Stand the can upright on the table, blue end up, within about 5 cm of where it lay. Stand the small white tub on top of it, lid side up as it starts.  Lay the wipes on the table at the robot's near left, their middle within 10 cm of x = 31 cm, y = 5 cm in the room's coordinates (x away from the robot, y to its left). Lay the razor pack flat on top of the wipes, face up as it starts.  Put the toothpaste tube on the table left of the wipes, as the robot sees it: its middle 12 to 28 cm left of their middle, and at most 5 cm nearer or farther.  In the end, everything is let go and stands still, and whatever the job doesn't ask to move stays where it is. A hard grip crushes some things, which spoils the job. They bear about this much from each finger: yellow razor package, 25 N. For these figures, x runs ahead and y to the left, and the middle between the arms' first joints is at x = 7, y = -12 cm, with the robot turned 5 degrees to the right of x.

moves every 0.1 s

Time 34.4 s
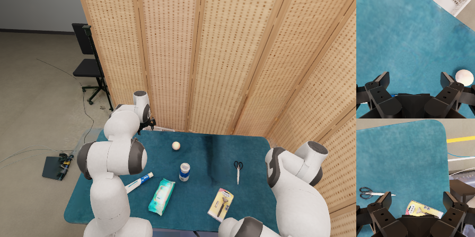C547 R641719336501600498479498402085e561624254 L456737435500600500586501551085e453632323

R516493461502513502500e479507489
R507497478502507501500e487505494
R502500493e496502498
hold
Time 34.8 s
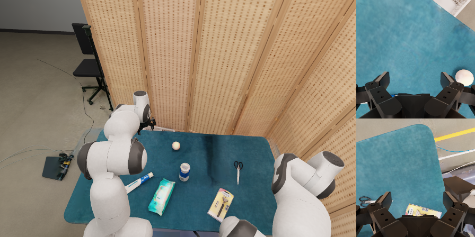C547 R645717327500600500470500405085e555626252 L456737435500600500586501551085e454632323

hold
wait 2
L508502500500502500500e502500500
L531507498499506499500e508501502
L563514494498511499500e516503505
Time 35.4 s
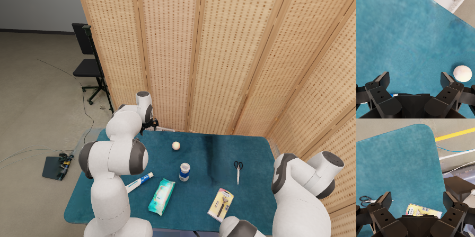C547 R644717328500600500470500405085e556626252 L464738434500600498589501545085e456632324

L593521487497516499500e525505506
L611526477497520499500e531506505
L621530463497523498500e537507503
L627532446496525498500e541508499
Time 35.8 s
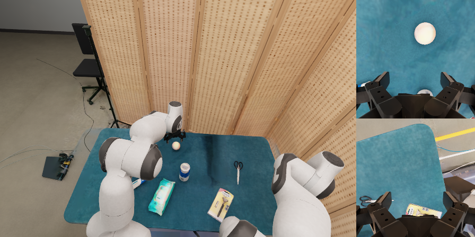C547 R644718328500600500470500405085e556626252 L505748423501600493598501519085e467634325

L627533429495526499500e544508494
L621533415495527500500e545509490
L608533405496526500500e544509485
L590531399496525500500e541509480
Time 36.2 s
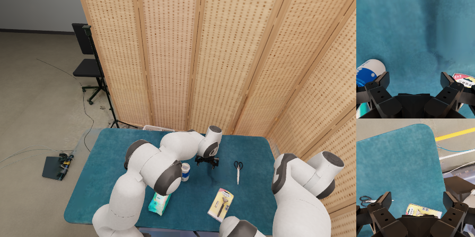C547 R644718328500600500470500405085e556626252 L555762385496599486598501478085e486638320

L572528399496523501500e536508477
L555524407497520501500e531507477
L539520422497516501500e524506480
L524515442498512501500e516504484
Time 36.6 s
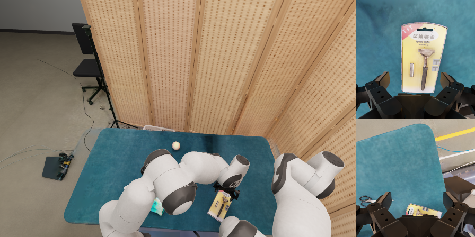C547 R644718328500600500470500405085e556626252 L580773340489598483585501448085e500641310

L511508468499507500500e509502491
L503502491e502500497
L498500502
L498499503
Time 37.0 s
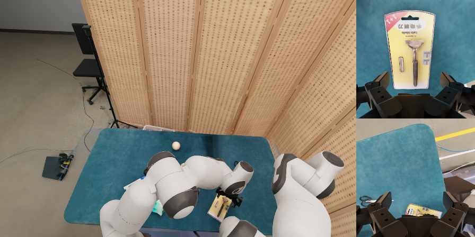C547 R644718328500600500470500405085e556626252 L582774336488598483583500444085e501642308

hold
hold
hold
hold
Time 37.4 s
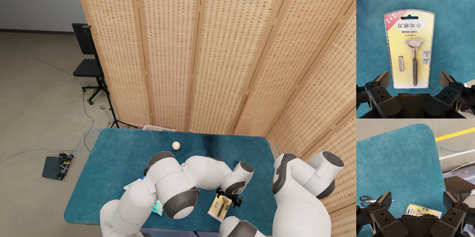C547 R644718328500600500470500405085e556626252 L582774335488598483583500444085e501642308

hold
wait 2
L499510499500500500460
L498519497500500500460
L498524497500500500460
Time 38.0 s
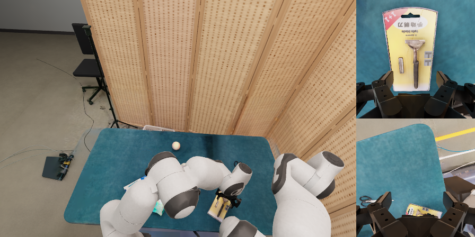C547 R644718328500600500470500405085e556626252 L581779335488598483583500444067e503643308

L500521497500500500460
L501514498500500500462
L500512498500500500471
L500511498500500500481
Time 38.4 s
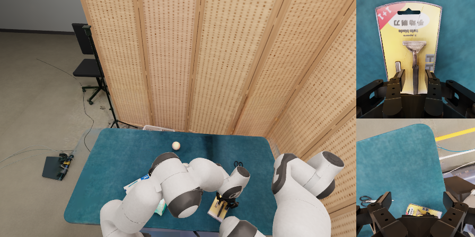C547 R644718328500600500470500405085e556626252 L580785334488598483583500444029e505646310

L500509498500500500490
L501506499
L501504499
L501503500500500500488
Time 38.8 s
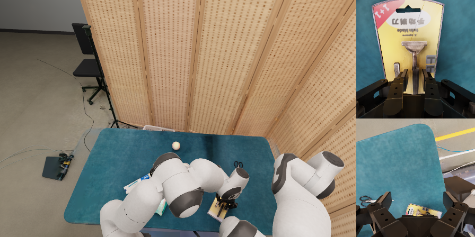C547 R644718328500600500470500405085e556626252 L580787333488598483583500444022e506647310

L501502500500500500488
L501501500500500500491
hold
L501497500
L501493500
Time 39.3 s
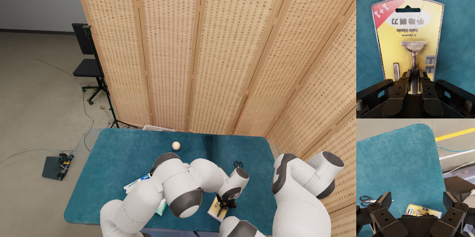C547 R644718328500600500470500405085e556626252 L580787334488598483583500444012e505646309

L500471500
L499452499
L499440499
L498445499
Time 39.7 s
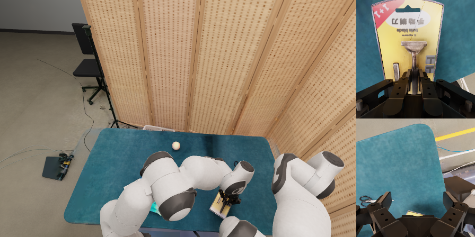C547 R644718328500600500470500405085e556626252 L581767334489598483583500444012e498639306

L498474499
L499494499
L500506499
L501503500
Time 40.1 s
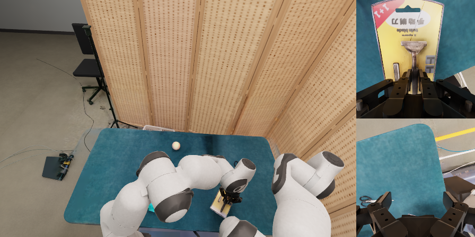C547 R644718328500600500470500405085e556626252 L580764333488598483583500444012e496637305

L500498500
L500498500
hold
hold
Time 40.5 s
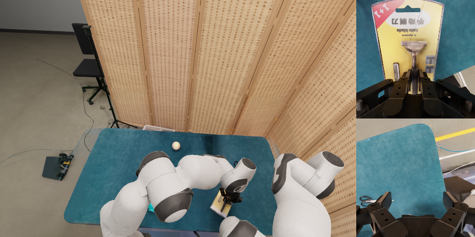C547 R644718328500600500470500405085e556626252 L581763333488598483583500444012e495636304

hold
L495498504e497498500
L482491513500499500500e487492499
L461480524501498500500e473483496
L440471533502497501500e459476491
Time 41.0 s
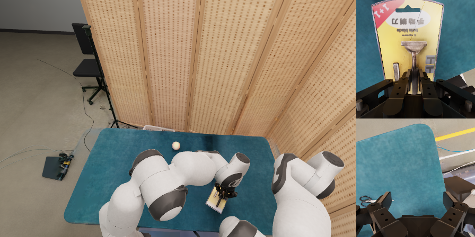C547 R644718328500600500470500405085e556626252 L571758341488598483585501447012e488633303

L425468533502497501500e450473484
L415470528501496500500e446475477
L407472521500495500500e443478468
L402476511500495500500e443483459
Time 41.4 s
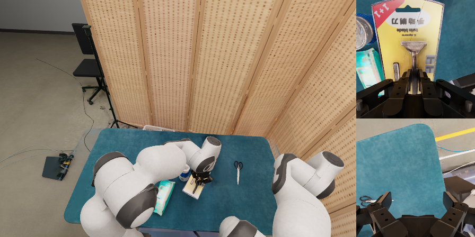C547 R644718328500600500470500405085e556626252 L535746353489598483588502453012e466623294

L405481500500495500500e447489452
L412488490500495499500e453495448
L421494483500496499500e462501447
L434499480500496499500e471506450
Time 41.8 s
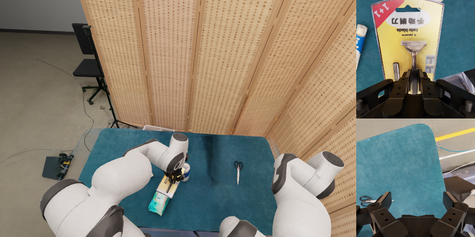C547 R644718328500600500470500405085e556626252 L499741350491598482592501460012e448621275

L449502479499497499500e479508458
L464503483e486507469
L480502490500499499500e492505481
L494501496e497502493
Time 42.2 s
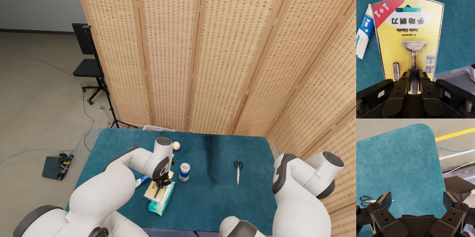C547 R644718328500600500470500405085e556626252 L486742345492598481593500463012e442624263

hold
hold
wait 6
L500515500
L500530500
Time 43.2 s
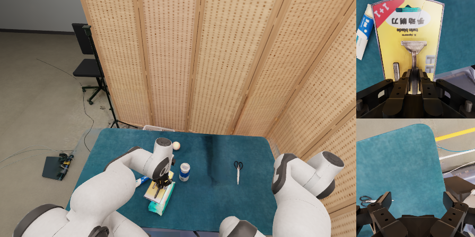C547 R644718328500600500470500405085e556626252 L486745345492598481593500463012e443623265

L500529500
L500526500
L500524501
L499533499
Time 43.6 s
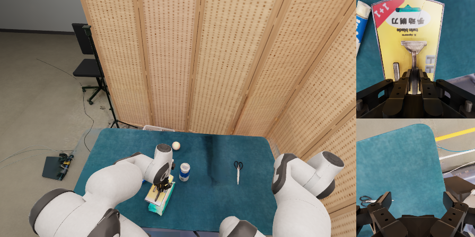C547 R644718328500600500470500405085e556626252 L486757345492598481593500463012e448622274

L500534500
L501526501
L501522501
L500521500
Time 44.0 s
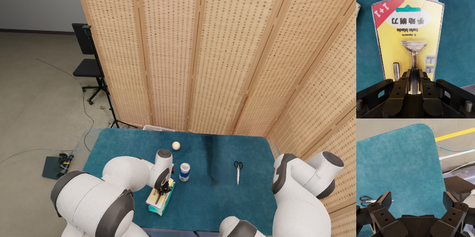C547 R644718328500600500470500405085e556626252 L486768345492598481593500463012e454621285

L500520500
L500516500
L500514499
L500510500
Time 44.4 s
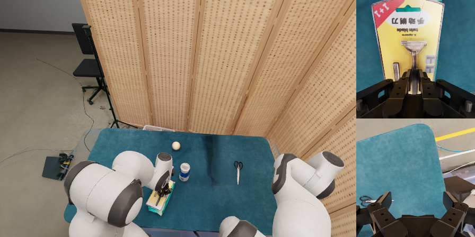C547 R644718328500600500470500405085e556626252 L486775345492598481593500463012e458622293

L500509500
L500505500
L500503500
L500501500500500500512
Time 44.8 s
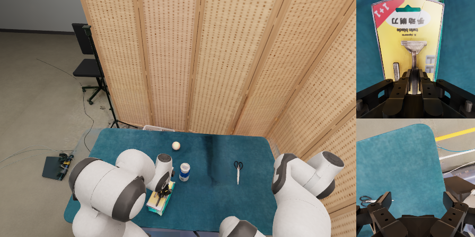C547 R644718328500600500470500405085e556626252 L486777345492598481593500463013e459622295

L500501500500500500512
L501500500500500500509
hold
L501494501
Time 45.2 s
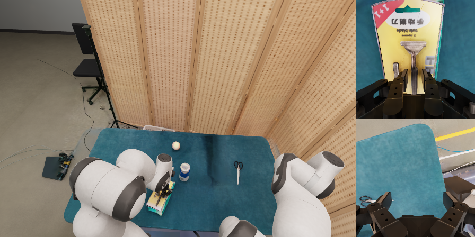C547 R644718328500600500470500405085e556626252 L486777345492598481593500463024e458622294

L500488502
L502468506500500500534
L502452508500501500534
L501465506500501501531
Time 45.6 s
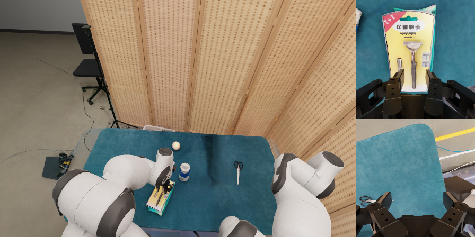C547 R644718328500600500470500405085e556626252 L487763348493598481593500462041e453621285

L498489501499500501522
L498508498499500501513
L499504500
L500497501
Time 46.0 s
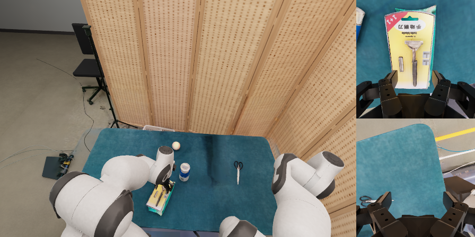C547 R644718328500600500470500405085e556626252 L487763348492598481593500463058e453621284

L499498499
hold
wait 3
L498501503500501500500e500500501
L492503510501505499500e502500507
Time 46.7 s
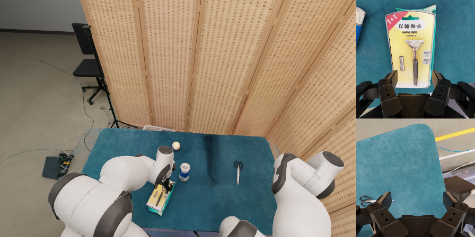C547 R644718328500600500470500405085e556626252 L486763348492598481592500460058e453621284

L484506520501509499500e504500515
L475510528501513499500e506501523
L469512533501516500500e507502529
L464513534501518500500e505503531
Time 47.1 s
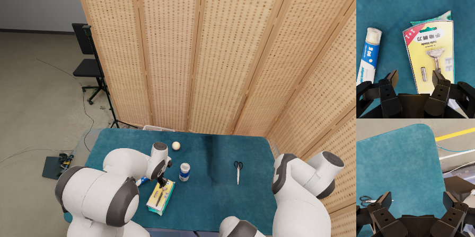C547 R644718328500600500470500405085e556626252 L476767360489598485582500442058e455621292

L459514533500519501500e503505532
L457515531499519501500e501506532
L460515526499518501500e500506530
L465513520499515501500e499506524
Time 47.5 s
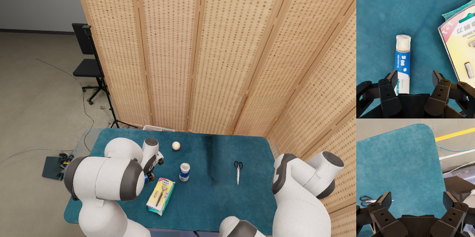C547 R644718328500600500470500405085e556626252 L461772371485598487565500424058e455623302

L472510514500511501500e498505518
L482506509500507500500e498503511
L494503504e499502506
L502501501
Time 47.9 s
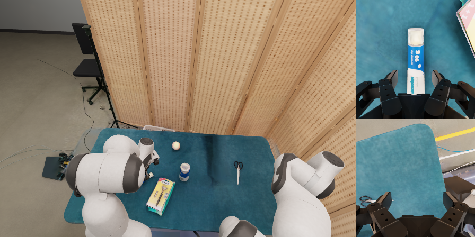C547 R644718328500600500470500405085e556626252 L453774375483598489556500417058e455624307

L503501501
hold
hold
hold
hold
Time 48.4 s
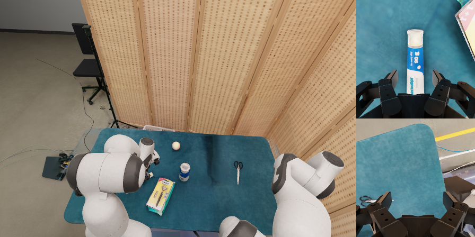C547 R644718328500600500470500405085e556626252 L454775375483598489556500417058e455625308

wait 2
L499510499
L497519499
L497524499
L497521499
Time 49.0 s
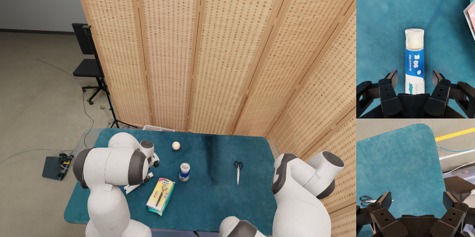C547 R644718328500600500470500405085e556626252 L453781374483598488556499417058e456627313

L498514499
L497513499
L498511499
L498509500
